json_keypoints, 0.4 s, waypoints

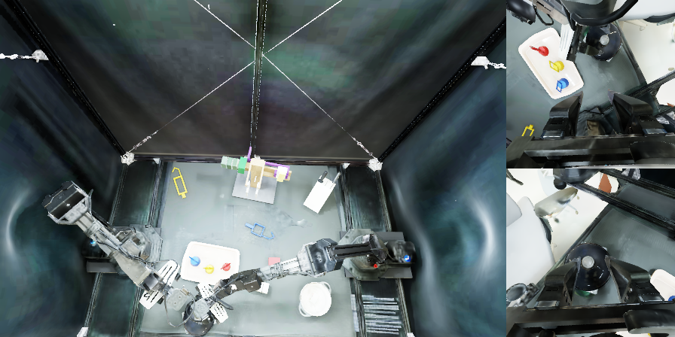R -235 193 48, -48 64 -60, 80 60 0, 47. L -148 274 146, -11 -18 -98, -85 53 0, 50. Camera -205 21 1227, 44 -2 -90, 1 -100 3
{"right": {"points": [-177.5, 116.1, 120.7, -261.7, 172.7, 48.4, -208.5, 212.9, 48.6]}, "left": {"points": [-134.1, 295.9, 263.0, -177.2, 292.9, 145.7, -118.3, 255.7, 145.7]}}

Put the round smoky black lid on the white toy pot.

{"right": {"points": [-184.0, 114.4, 107.8, -268.1, 168.5, 33.7, -215.9, 208.9, 33.4]}, "left": {"points": [-134.0, 295.9, 262.8, -177.1, 293.1, 145.6, -118.1, 255.7, 145.5]}}
